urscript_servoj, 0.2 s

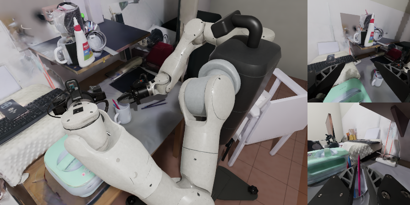R joints -2 -79 -46 -89 90 -38 -20, 452 177 128, 49 86 -16, 87 -50 0, 17. L joints 120 -46 -159 -122 -49 52 -49, 357 399 378, 88 -39 -28, -39 -92 2, 82. Camera -131 574 752, 48 -55 -68, -76 -65 -2
servoj([-0.0319, -1.3806, -0.8066, -1.5616, 1.5655, -0.6609, -0.3422]) # right
rq_move(202) # right
servoj([2.0885, -0.8069, -2.7776, -2.1287, -0.8564, 0.9159, -0.8630]) # left
rq_move(0) # left

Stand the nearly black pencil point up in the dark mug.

servoj([0.0003, -1.3947, -0.8275, -1.5819, 1.4737, -0.6503, -0.3586]) # right
rq_move(201) # right
